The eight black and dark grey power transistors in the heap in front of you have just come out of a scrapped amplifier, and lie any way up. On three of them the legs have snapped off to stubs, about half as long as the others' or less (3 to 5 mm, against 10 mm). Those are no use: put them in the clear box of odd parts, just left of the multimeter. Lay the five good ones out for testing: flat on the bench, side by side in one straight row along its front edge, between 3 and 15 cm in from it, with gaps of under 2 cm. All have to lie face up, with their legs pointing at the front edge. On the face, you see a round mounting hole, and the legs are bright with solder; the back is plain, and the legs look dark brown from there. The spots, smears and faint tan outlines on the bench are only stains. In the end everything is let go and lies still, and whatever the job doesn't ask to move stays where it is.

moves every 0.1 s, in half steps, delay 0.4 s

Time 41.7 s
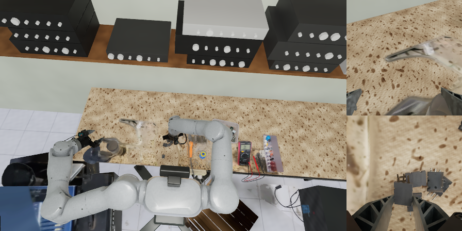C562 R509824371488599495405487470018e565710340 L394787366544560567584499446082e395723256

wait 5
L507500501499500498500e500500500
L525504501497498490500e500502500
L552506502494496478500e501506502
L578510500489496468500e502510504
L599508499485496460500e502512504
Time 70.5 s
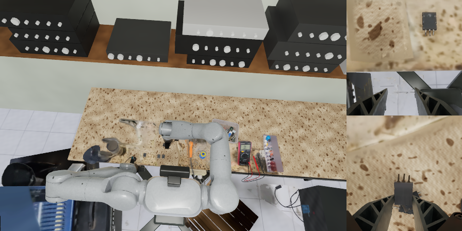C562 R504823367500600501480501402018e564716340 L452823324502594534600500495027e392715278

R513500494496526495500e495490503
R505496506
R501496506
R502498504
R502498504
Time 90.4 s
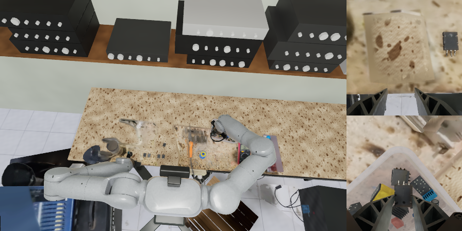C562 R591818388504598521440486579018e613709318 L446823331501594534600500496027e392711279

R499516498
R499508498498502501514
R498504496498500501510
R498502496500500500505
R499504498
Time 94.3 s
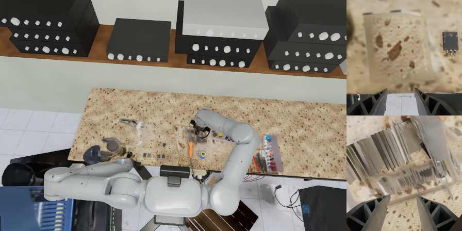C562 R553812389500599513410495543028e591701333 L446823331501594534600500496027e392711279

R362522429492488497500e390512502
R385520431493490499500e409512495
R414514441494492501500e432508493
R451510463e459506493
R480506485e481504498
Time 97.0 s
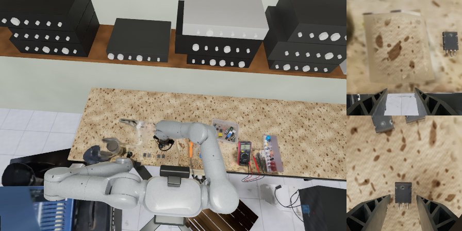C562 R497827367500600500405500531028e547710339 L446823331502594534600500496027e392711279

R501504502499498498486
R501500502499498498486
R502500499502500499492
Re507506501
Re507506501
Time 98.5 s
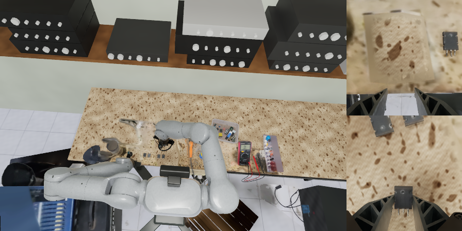C562 R497827366500600499406500534018e549712339 L446823331502594534600500496027e392711279

R497500495498610501500
R498500496498608501500
R500502496499610503500
R499504494497612504500
R505502496498612501500
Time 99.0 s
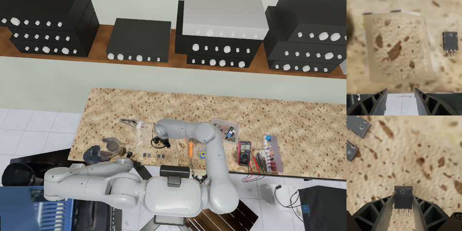C562 R498824367500600501457500590018e555715340 L446823331502594534600500496027e392711279

R511496504498630496500e501490502
R515496499497652493500
R525496497493674490500
R537500485486690489500e508508498
R549502472481652484500e506502499
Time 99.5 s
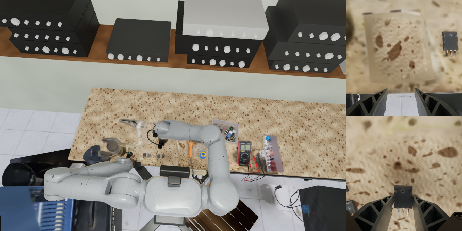C562 R495824366496600501535501594018e561722339 L446823331502594534600500496027e392711279

R554502465480608481500
R539500470484558485500
R506498490495510498500
R496498502
R496498502
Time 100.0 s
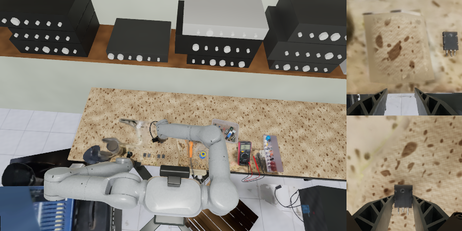C562 R492824370492600506590504543018e562723339 L446823331502594534600500496027e392711279

R496498502
R496496502
hold
hold
hold
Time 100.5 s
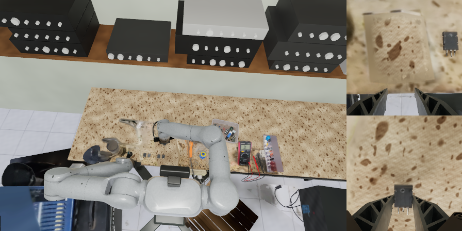C562 R498824366500600500598500519018e562724339 L446823331502594534600500496027e392711279

hold
R492504493502502499500e496506500
R469510473502510499500e487524495
R441514442503518501500e475544490
R424512415501522502500e468556484
R424508401496524502500e464558480
R436502409494522501500e468550480
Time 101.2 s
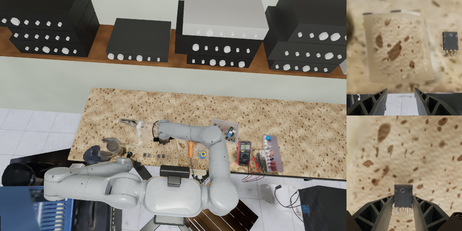C562 R496824366500600501599500517018e562725338 L446823331502594534600500496027e392711279

R458500436494514501500e478532486
R481500469496506502500e490514494
R496500491
hold
hold
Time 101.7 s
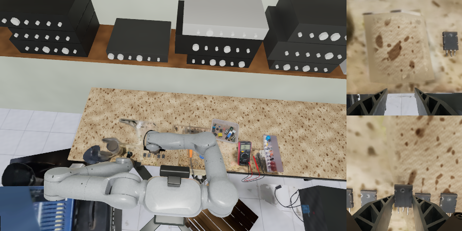C562 R482826348501600501600499496018e555736335 L446823331502594534600500496027e392711279

hold
R500508500
R500516500
R500520500
R499520498500498500500
R499514498
R498510496
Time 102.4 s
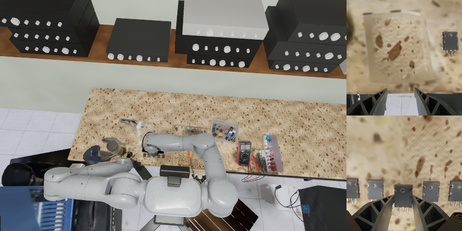C562 R480826345500600500600500494018e554738334 L446823331502594534600500496027e392711279

R497504499500498500514
R497502499500498500510
R497500499500500500505
R500500500
hold
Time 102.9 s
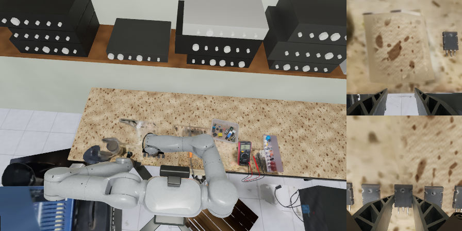C562 R480830345500600500600500495020e554739333 L446823331502594534600500496027e392711279

hold
R500490500
R500478500
R499470503
R500470504
R501470502
R501470502
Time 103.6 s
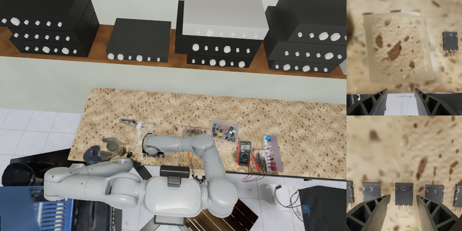C562 R480829345500600500600500495029e554739333 L446823331502594534600500496027e392711279

R502470504
R500470504
R500470504
R501470502
R502480504
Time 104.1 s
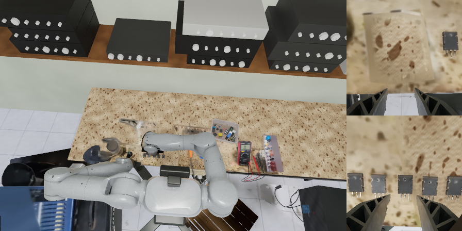C562 R480822345500600500600500495029e555736335 L446823331502594534600500496027e392711279

R502492504
hold
hold
hold
hold
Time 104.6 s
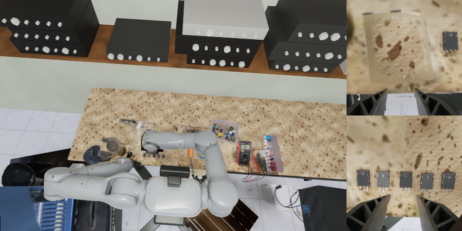C562 R480817345500600500600500495029e556734336 L446823331502594534600500496027e392711279

hold
hold
hold
hold
hold
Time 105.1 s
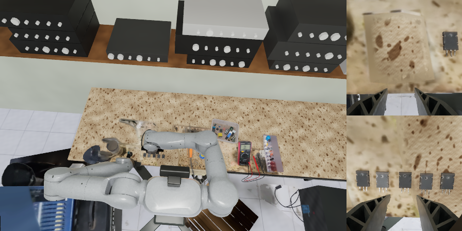C562 R480816345500600500600500495029e556733336 L446823331502594534600500496027e392711279

hold
hold
hold
hold
hold
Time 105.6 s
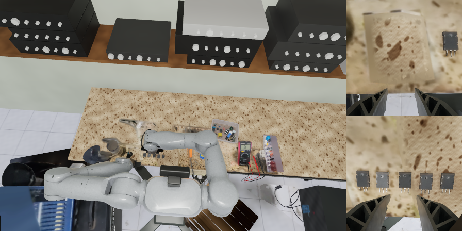C562 R480816345500600500600500495029e556733336 L446823331502594534600500496027e392711279

done
